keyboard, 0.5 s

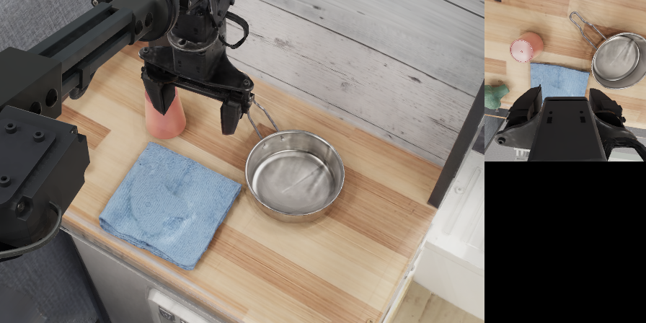R -39 513 376, -1 100 0, 93 1 -36, 56. Camera 623, 0 85 53, 100 0 0

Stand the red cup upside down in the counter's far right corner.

> a26 f10 w39 q1 l1
